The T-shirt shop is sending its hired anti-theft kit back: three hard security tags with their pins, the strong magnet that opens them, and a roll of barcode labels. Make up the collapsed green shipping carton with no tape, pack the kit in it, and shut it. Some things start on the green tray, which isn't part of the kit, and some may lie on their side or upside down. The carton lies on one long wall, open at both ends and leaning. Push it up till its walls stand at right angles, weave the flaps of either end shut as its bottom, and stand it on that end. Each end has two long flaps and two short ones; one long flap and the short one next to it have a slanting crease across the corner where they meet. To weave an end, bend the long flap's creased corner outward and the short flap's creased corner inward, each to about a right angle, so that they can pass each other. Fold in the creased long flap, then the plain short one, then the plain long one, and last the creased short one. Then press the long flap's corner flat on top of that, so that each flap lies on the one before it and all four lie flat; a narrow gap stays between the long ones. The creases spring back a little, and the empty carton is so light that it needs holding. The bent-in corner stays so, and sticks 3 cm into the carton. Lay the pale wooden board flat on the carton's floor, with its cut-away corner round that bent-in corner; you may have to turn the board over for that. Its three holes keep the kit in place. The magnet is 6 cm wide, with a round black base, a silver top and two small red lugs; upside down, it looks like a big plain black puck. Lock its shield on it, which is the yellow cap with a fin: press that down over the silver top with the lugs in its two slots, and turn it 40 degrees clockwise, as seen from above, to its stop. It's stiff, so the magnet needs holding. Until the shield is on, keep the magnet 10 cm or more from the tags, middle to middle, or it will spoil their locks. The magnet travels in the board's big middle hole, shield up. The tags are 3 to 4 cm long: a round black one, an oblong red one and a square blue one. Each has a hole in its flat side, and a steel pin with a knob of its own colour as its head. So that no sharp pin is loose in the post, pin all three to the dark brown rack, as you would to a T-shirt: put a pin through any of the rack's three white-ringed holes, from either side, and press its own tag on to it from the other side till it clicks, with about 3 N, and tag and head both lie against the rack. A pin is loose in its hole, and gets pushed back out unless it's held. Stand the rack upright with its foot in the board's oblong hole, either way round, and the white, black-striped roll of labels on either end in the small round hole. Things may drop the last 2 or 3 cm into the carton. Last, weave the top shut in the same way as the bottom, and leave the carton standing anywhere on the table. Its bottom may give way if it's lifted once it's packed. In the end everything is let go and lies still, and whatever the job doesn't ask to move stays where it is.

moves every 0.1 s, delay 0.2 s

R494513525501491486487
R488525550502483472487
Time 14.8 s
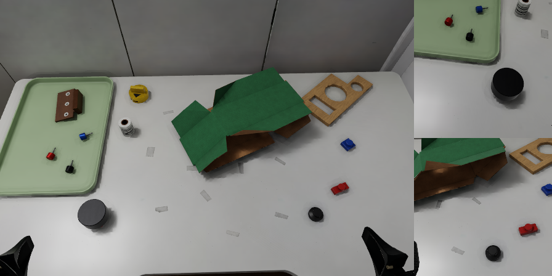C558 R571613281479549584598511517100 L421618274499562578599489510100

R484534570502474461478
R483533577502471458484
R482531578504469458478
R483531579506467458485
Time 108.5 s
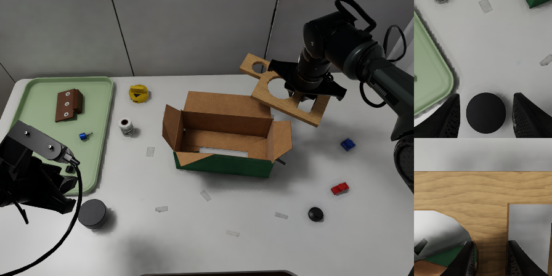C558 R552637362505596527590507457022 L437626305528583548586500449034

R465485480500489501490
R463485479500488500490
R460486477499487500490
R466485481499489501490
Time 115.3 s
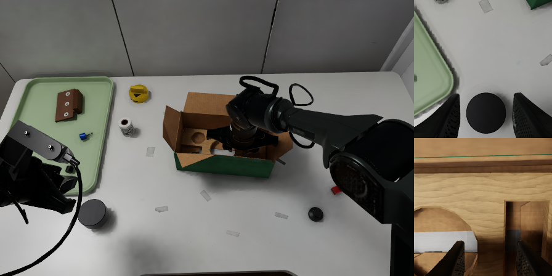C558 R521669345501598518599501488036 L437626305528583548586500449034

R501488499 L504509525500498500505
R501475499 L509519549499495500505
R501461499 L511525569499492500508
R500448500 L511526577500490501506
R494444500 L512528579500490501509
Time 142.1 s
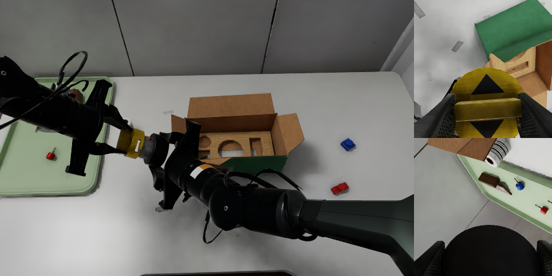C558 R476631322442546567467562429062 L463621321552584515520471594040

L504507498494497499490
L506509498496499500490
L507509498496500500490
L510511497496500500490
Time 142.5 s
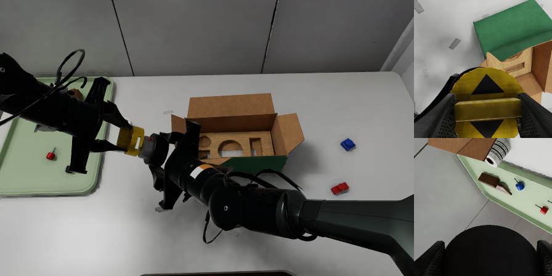C558 R476631322442546567467562429062 L463620321552584514516474595040

L511511497
L509510498
L510511498
R498499499 L511512497
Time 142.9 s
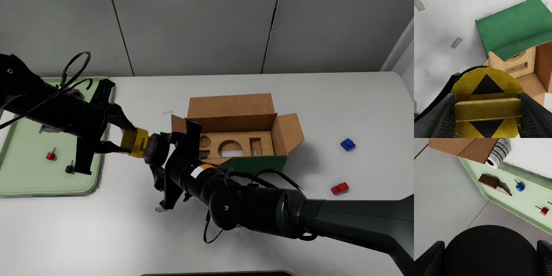C558 R476631323442546567467562429062 L465621321552584514516475595040

R498498499 L512512496497500499490
R497497499 L512512495497500499490
R496496499 L513511495497500499490
R496495498 L512510495496501499490
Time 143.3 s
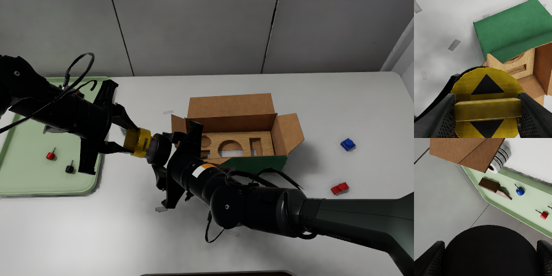C558 R477633323443547567467562429062 L466623322551585515516474595040

R496494498 L511509494496500498490
R496493498 L511508494496500498490
R496493498 L511508494496500498490
R496494498 L511508494495500498490
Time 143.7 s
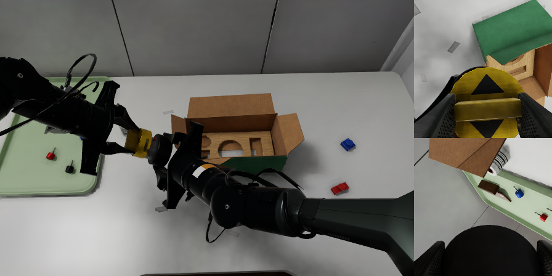C558 R477633323443547567467562429062 L466623322551585515516473595040

R496494498 L511508494496500498490
R496494499 L510508495496500498490
R496494499 L510507495496500498490
R496494499 L510507495496500498490
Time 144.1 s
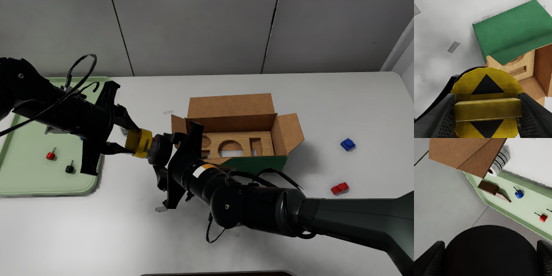C558 R478633323444548567467562429062 L466623322550585515516473595040

R496494499 L510507495496500498490
R496494498 L510507495496500498490
R496494499 L510507495496500498490
R496494499 L510507495496500498490
R496494498 L510507495496500498490
R496494498 L510507495496500498490
R496494499 L510507494496500498490
R496494499 L504504495496500498490
R496494498 L498500495496500498490
R496494498 L493497495496500498490
R497494500 L489494496496500499490
R499495502 L486490498
R502497503 L485488499
R505501503 L491493499
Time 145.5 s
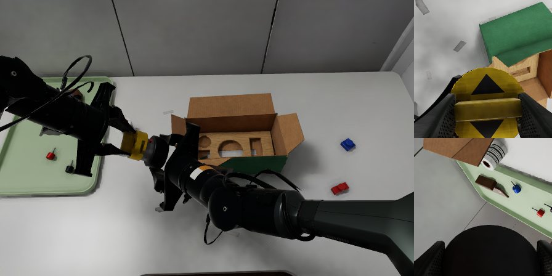C558 R475631322441546567468562429062 L463622320551585512515478596040

R506506503 L498497500
R507509503 L503500499
R506509502 L502500500
R505509502
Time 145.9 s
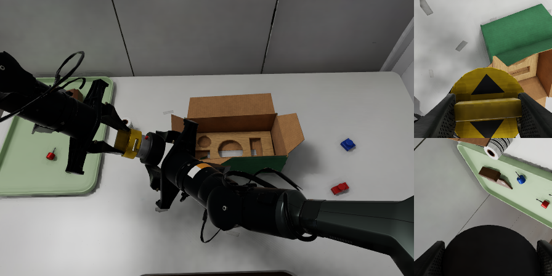C558 R474629322440544567467562429062 L462621320552585511515478596040

R505508502
R504506501
R503505501
R501503501
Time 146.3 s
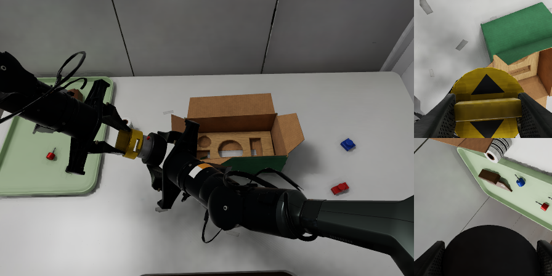C558 R475630322441545567467562429062 L462621320552585511516478596040

R501502501
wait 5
L501502500508504499490
L502503500515508498490
L504503500513507498490
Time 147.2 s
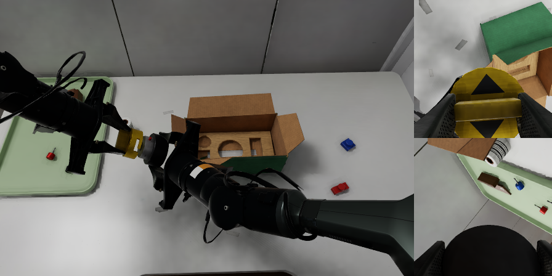C558 R476631322442546567467562429062 L462621320552585512516476596040

L504502501508504499490
L505502501503501500490
L506503500
L508504499
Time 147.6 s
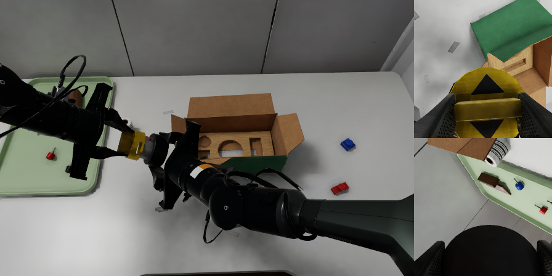C558 R476631322442546567467562429062 L464623320554582518521466592040

L509505498
L507505499
R498498499 L507505499
R497498499 L508506498
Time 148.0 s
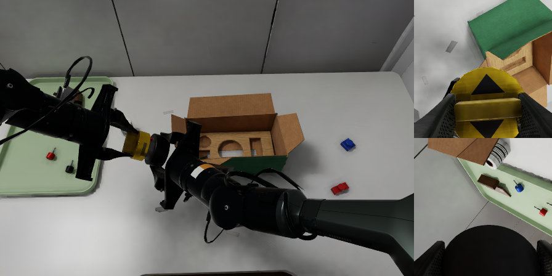C558 R477632323442547567467562429062 L466623321554582520522464591040

R497498499 L509507497
R497497498 L510507496
R496496498 L510507496
R495496497 L509507495497501499490
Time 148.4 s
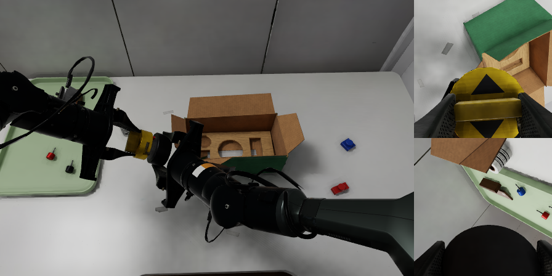C558 R477632323443547568466562429062 L467624321553582521521463590040

R495495497 L509506495497501499490
R495495497 L508506495497501499490
R495495497 L508505495497501499490
R495495497 L508505495497501499490
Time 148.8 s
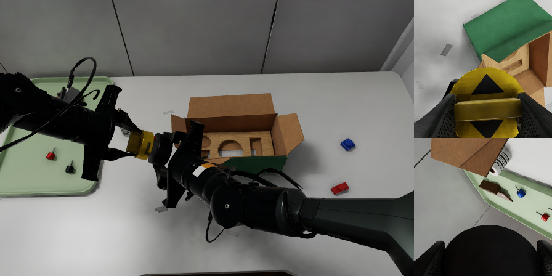C558 R478633324444547568466562429062 L467624321553582522521462590040

R496495497 L508505495497501499490
R496495498 L508505495497501499490
R496495498 L508505495497501499490
R496495498 L508504495497501499490
R495495497 L508504495497501499490
R495495497 L508504495497501499490
R496495498 L508504495497501499490
R495495497 L507504495497501499490
R495495497 L507504495497501499490
R495495497 L507504495497501499490
R495495497 L509505495497501499490
R495495497 L511506495497501499490
R495495497 L513507495497501499490
R495494497 L515508495497501499490
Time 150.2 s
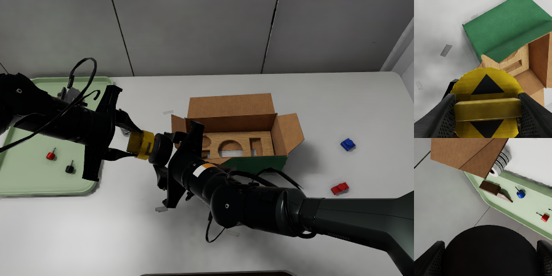C558 R478633324444548568466561429062 L467624321552582522521462590040

R494494497 L513507495496502499490
R493493496 L512506494496502499490
R492492496502497502490 L511505493496502499490
R492491496502497502490 L511504493497502499490
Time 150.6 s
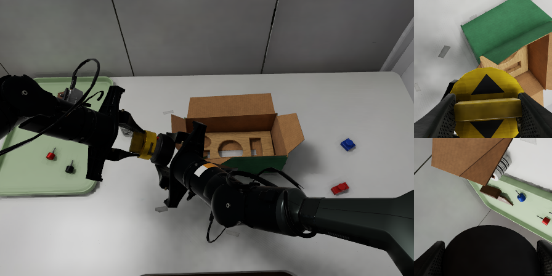C558 R479634324445548568465561429062 L468625322552582523521462590040

R492491496502497501490 L511504493497502498490
R492490496502497501490 L511503494497502498490
R492490496502497501490 L510503494497502498490
R492490496502497501490 L510503494496502498490
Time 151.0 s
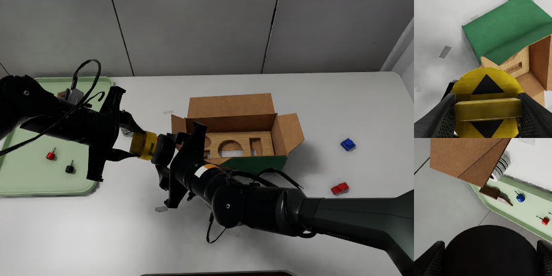C558 R479634324445548568465561429062 L468626322552583522521463590040

R491490496502497501490 L510503494497502498490
R491490496502497501490 L510503494497502498490
R491490497503497501490 L510503494497502498490
R492490497502497501490 L510503494497502498490
R492490496502497501490 L510503494497502498490
R491490496503497501490 L503499494497502498490
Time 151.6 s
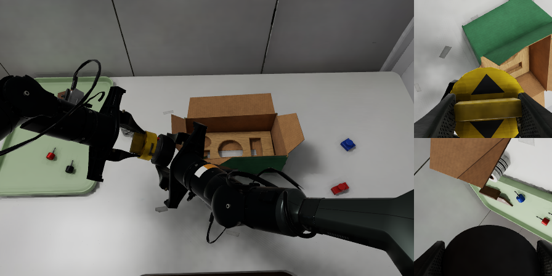C558 R479634324445548568465560429062 L468626322552583522521463590040

R491490496503497501490 L496495494497502498490
R492490497502497501490 L489491495497502498490
R493490498502498501490 L484487497
R496492501 L481484499
R501496502 L480483501
R505500503 L488489502
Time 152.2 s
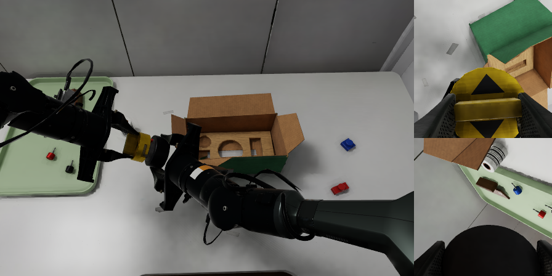C558 R475632322442546567467562429062 L464623320554582518521466591040

R508504504 L495495502
R509508504 L499500502
R508508503 L498500502
R507507502 L497500503
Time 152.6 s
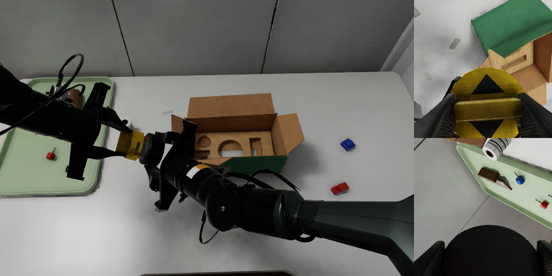C558 R474630322441545567467562429062 L463621320555582517521466592040

R505507502 L497500502
R504506501 L497500502
R503505501 L497500501
R502505500 L496500501
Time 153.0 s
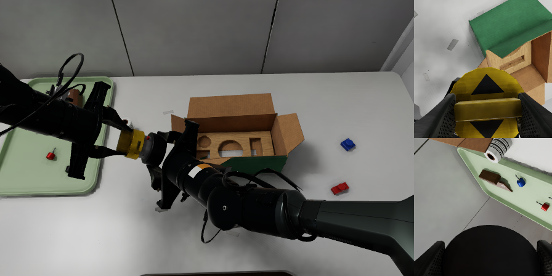C558 R475630322441545567467562429062 L463621320555581518521465591040

R501503500 L497500501
R500502500 L497500501
L497500501
L497500501
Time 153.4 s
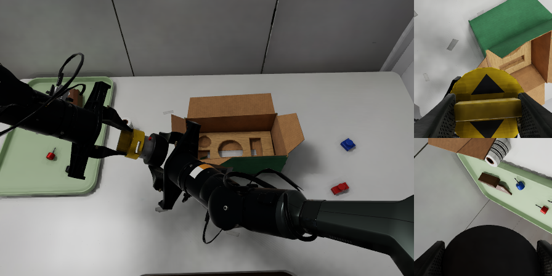C558 R476631322442546567466562429062 L463621320555581518521465591040

hold
hold
hold
hold
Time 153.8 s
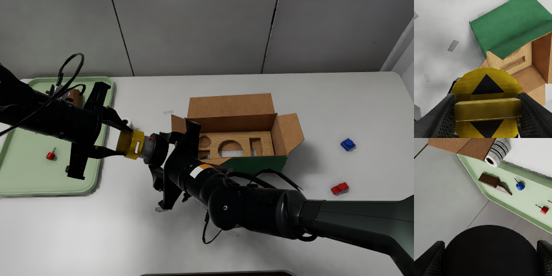C558 R476631322442546567466562429062 L463621320554582518521465591040

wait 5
R505497499506498498490 L499496495495493498490
R509495497511497496490 L497492491491487496490
R513493496514496494490 L499492487486482494490
R514488495516496495490 L501495483483481492490
R513485494517495495490 L505498481482481490490
R513484494518495495490 L508499481482481488490
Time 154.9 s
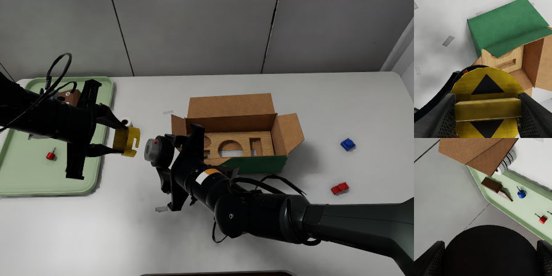C558 R480632322443542571473571435062 L462618318555581521505472596040

R513485494518495495490 L512499482481482487490
R513485494518495494490 L514500483481483486490
R513485494518495494490 L517501484481484485490
R513485494518495494490 L519502484481484484490
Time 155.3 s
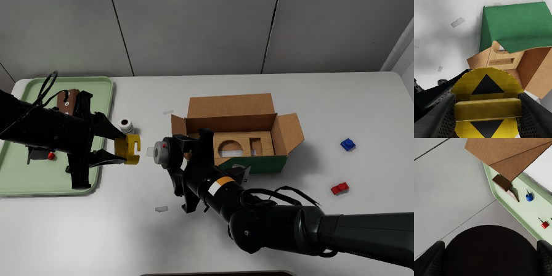C558 R485629321442534574481583448062 L464618314560578519483490598040

R512485494518495494490 L521502486482485483490
R511485494517495495490 L522502489483487484490
R508487495513496496490 L518501493487490487490
R506488496511496497490 L517500495490493489490
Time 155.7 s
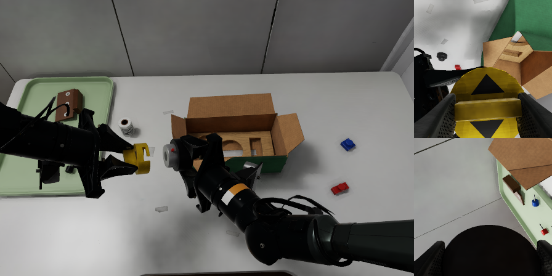C558 R490627320440525576490592462062 L469619309570570515468512594040

R505489497509497498490 L515501496491495491490
R505490497508498499490 L515502496491496492490
R505490498508498499490 L515503496491496493490
R505491499508498499490 L514504497491497493490
